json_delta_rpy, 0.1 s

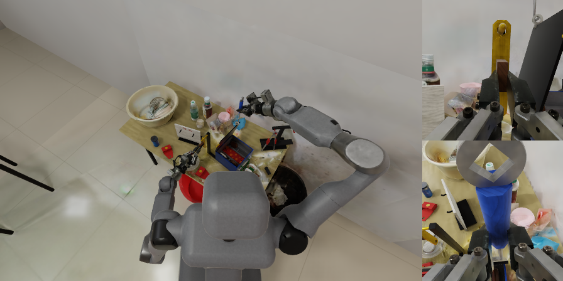R 623 -77 397, 49 58 -65, 76 -65 0, 18. L 509 133 192, 73 -62 29, -65 -76 0, 10. Camera -101 48 1292, 51 2 -86, 2 -100 -1

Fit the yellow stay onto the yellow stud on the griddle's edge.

{"right": {"grip": 0.04}, "left": {"position": {"x": -2.7, "y": -2.4, "z": 1.2}, "rotation": {"roll": -3.1, "pitch": 3.6, "yaw": -0.2}, "grip": 0.05}}
